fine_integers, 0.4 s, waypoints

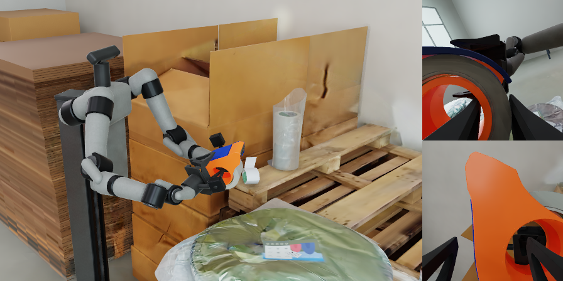R 529 -241 277, 36 86 37, 35 24 -91, 68. L 498 -182 234, -10 -96 24, -91 0 -41, 29. Camera 1008 -1587 874, -32 88 -34, 94 35 0
52950,-24118,27658,-12074,1028,-5458,6826,49783,-18210,23438,7472,-13162,15766,2850

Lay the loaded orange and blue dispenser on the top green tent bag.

52955,-24680,27253,-12158,1112,-5357,6839,49971,-18189,23634,7508,-13053,15895,0
